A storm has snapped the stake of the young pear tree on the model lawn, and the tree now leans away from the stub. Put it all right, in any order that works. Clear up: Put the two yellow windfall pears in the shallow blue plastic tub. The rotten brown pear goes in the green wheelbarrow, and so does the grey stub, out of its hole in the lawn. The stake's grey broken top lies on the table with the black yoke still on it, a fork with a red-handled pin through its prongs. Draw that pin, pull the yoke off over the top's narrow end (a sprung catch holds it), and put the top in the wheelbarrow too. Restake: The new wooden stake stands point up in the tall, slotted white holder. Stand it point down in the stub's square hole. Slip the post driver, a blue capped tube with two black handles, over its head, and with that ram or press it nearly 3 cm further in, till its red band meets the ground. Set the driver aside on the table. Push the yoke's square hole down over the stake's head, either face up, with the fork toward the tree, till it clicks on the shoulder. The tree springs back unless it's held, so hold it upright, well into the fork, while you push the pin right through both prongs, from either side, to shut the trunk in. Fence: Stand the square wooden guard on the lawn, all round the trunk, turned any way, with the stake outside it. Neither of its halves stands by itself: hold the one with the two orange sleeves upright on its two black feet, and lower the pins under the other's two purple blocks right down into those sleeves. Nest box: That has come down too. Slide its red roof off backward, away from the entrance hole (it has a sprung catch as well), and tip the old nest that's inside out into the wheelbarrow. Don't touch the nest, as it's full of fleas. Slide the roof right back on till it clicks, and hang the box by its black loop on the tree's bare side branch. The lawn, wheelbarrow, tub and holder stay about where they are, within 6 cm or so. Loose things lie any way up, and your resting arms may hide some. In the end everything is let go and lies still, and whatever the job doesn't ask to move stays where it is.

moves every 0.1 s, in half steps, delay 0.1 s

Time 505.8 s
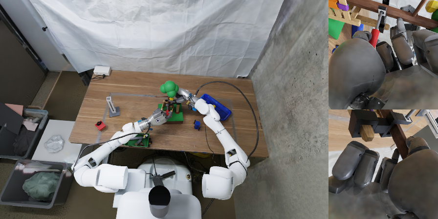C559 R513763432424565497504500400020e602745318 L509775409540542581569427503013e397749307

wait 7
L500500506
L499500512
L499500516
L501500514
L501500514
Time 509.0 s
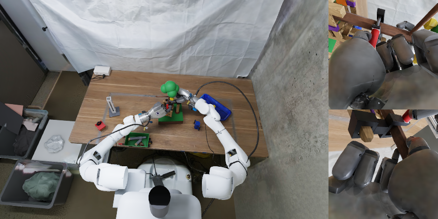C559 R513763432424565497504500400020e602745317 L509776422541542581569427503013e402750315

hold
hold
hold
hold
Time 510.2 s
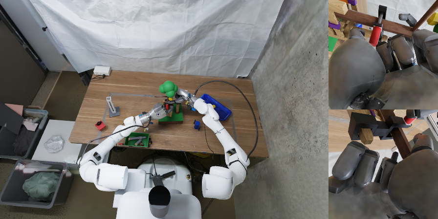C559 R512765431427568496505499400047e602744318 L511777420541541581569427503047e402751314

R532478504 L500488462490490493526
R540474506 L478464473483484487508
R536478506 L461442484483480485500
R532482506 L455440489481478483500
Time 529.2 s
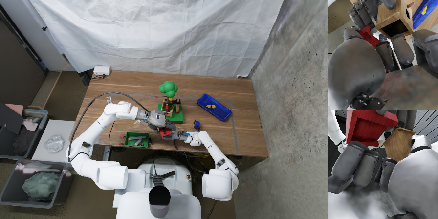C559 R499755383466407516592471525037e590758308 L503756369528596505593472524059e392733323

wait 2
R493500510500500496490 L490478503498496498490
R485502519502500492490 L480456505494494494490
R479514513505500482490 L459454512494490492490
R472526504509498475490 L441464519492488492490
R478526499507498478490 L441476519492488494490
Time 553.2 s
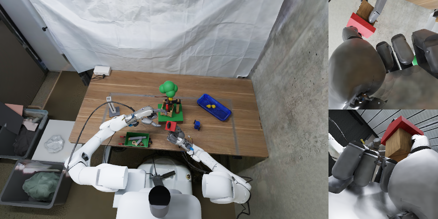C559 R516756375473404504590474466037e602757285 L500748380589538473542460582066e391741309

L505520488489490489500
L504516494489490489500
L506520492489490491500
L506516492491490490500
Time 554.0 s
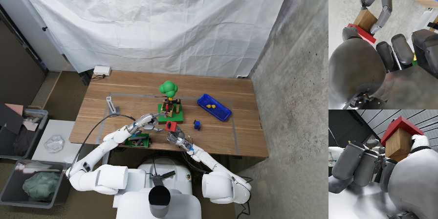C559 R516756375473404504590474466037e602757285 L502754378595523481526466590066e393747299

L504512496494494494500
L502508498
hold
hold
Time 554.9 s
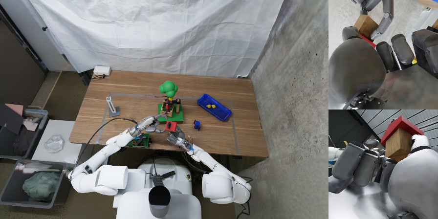C559 R516756375473404504590474466037e602757285 L505757376597520484522467592066e395750296

L522502495
L516502495
L516502495
L516502497
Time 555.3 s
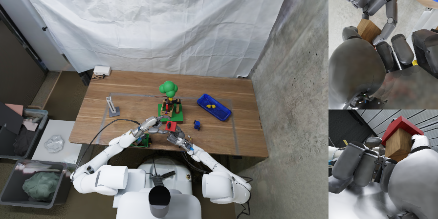C559 R516756375473404504590474466037e602757285 L509757375597520484522467592066e397752296

L516502497502500500500
L516500497
L510500497
L504500498
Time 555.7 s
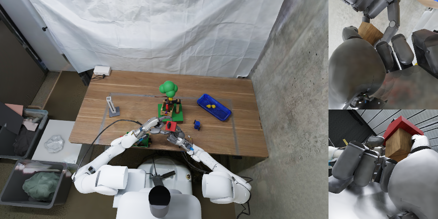C559 R516756375473404504590474466037e602757285 L512758375597520484522466591066e399753296

hold
L502500500500500500460
L502500500500500500460
L500500500500500500460
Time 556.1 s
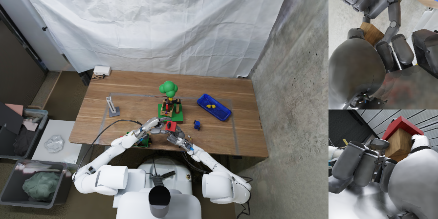C559 R516756375473404504590474466037e602757285 L512758375597520484522466591041e399753296

L500500500500500500463
L500500500500500500463
L500500500500500500463
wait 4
R500500500500500500528
R500500500500500500528
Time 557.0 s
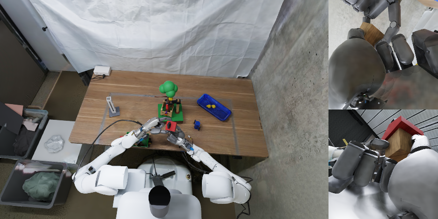C559 R516756375473404504590474466038e602757285 L512758375597520484522466591041e399753296

R500500500500500500523
hold
hold
hold
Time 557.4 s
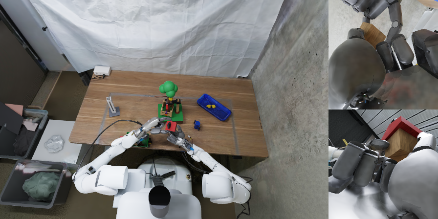C559 R516755375473404504590474466060e602757286 L512758375597520484522466591041e399753296

hold
R507506512
R513510521
R520512533
R522512537
R522512537 L492502472498498504490
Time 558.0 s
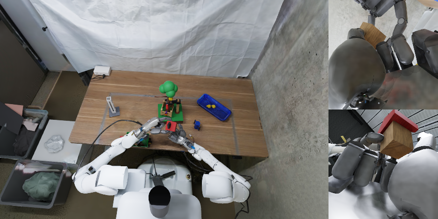C559 R519758378473404504590474466060e602757288 L512758375597520484522466591041e398752295

R518512533 L485504447494494506490
R509506520 L471508446490492509490
R502500508 L460512460489490511490
L452512503489490511490
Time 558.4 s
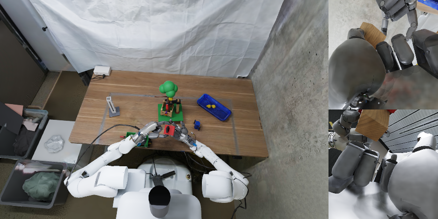C559 R522760383473404504590473466060e600758292 L508759368596525488519471594041e392747288

L454512535490490509490
L455512553493490510490
L455514555493492510490
L455514557493492510490
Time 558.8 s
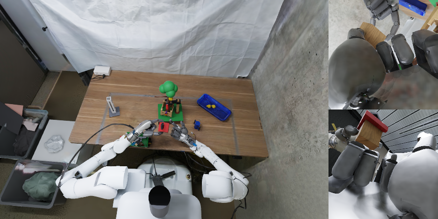C559 R522760383473404504590473466060e600758292 L499761374595530492514479597041e387739287

L453514559494492508490
L453512559494492508490
L453514561493490510490
L453512561493490510490
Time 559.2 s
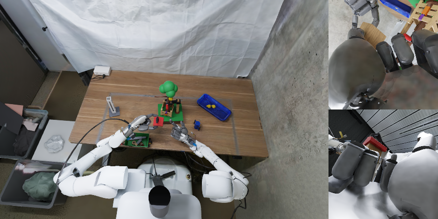C559 R522760383473404504590474466060e600758292 L490764385594535496510485598041e385736290

L453510561495492510490
L453512561495492510490
L452510563492490508490
L456510565492492508490
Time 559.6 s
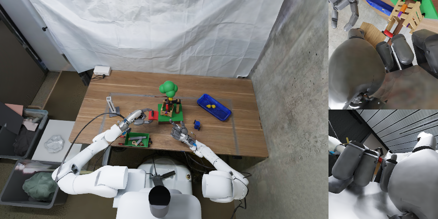C559 R522760383473404504590474466060e600758292 L482767397591541499505491600041e384734294

L460508566494492508490
L464506568494492508490
L474504570496492506490
L482502575496494506490e520526535
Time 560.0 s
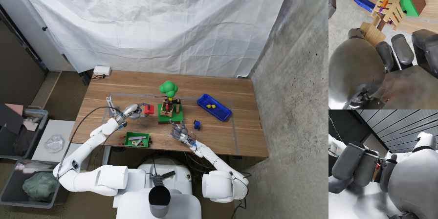C559 R522760383473404504590474466060e600758292 L474769410589546502500496600041e384734298

L488500571496494504490
L491494549
L498496540500498502490
L504502538498498502490
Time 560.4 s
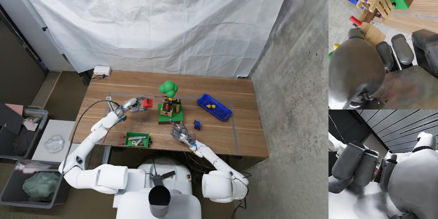C559 R522760383473404504590474466060e600758292 L472769421587549504497498600041e388738304

L504498540
L506498532498498502490
L503500526
L509498516
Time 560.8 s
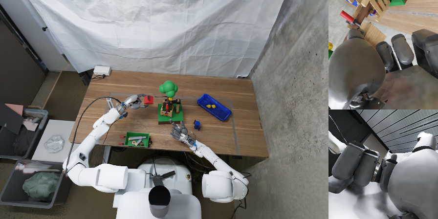C559 R522760383473404504590474466060e600758292 L473769427587550504495500600041e390740309

L512500507
L516502503
L518500503
L518498503
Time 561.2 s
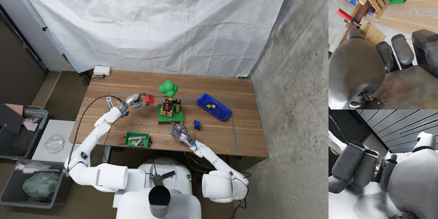C559 R522760383473404504590474466060e600758292 L475770429586550504495500600041e392741310

L512498501
L506498502
hold
hold
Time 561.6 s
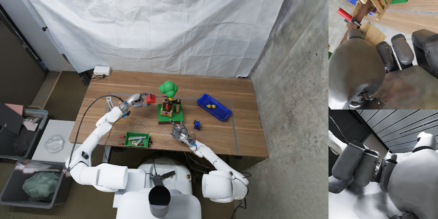C559 R522760383473404504590474466060e600758292 L477769430586550504495500600041e392741311

hold
hold
L510502497498498500490
L520504497496496502490
L530502494
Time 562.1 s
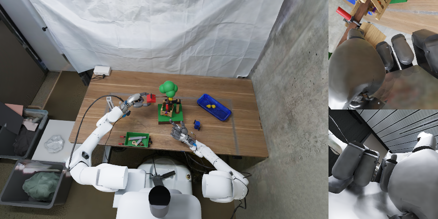C559 R522760383473404504590474466060e600758292 L477770430586551505494501600041e392741311

L534504496
L536508500
L534508500
L522504499
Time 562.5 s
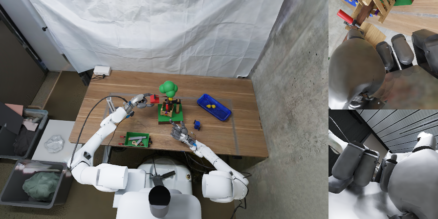C559 R522760383473404504590474466060e600758292 L483771430586551505493501600041e394743312

L518502499
L518500501
L520500501
L518500501
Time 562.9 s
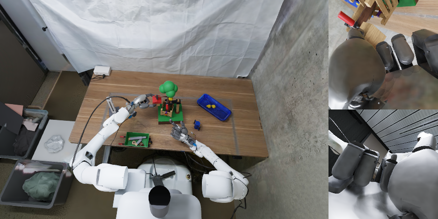C559 R522760383473404504590474466060e600758292 L487772430586551505493502600041e396744312

L512500499
L510502499
L510508499
L508508500
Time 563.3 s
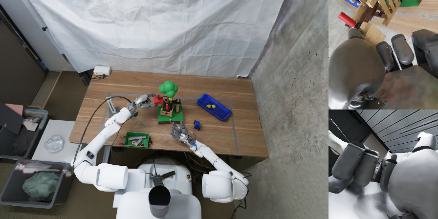C559 R522760383473404504590474466060e600758292 L489773430586551505493501600041e397745313

L504504500
hold
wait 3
L500500500500500500522
L500500500500500500522
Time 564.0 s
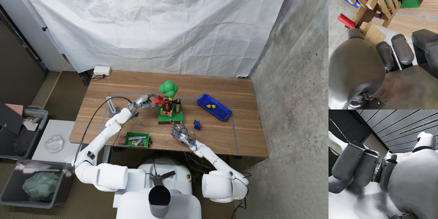C559 R522760383473404504590474466060e600758292 L490774430586551505493501600041e397746313

L500500500500500500518
hold
hold
hold
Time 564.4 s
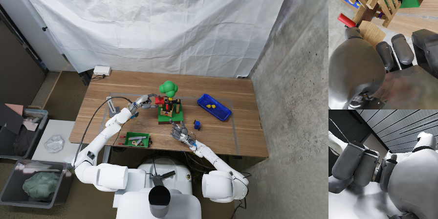C559 R522760383473404504590474466060e600758292 L490773430586551505493501600056e397746313

hold
L486500499
L472500500
L452500499
L442500497
L437478492498498498500
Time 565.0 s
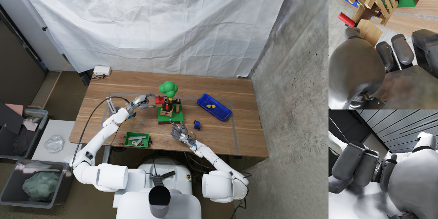C559 R522760383473404504590474466060e600758292 L485773429586551505494501600056e395744312

L435458488
L439458485500496498500
L447470485498496498500
L459486484
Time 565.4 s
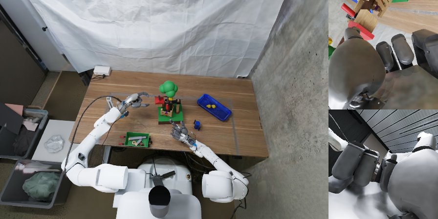C559 R522760383473404504590474466060e600758292 L473766427587548506492503600056e389738307

L467488488498498500500
L473496490
L477504491
L480508493498498498500
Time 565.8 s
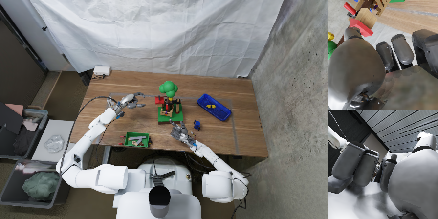C559 R522760383473404504590474466060e600758292 L467764425588548506491504599056e385734304

L480508495
L482508495
L484506495
L484506495
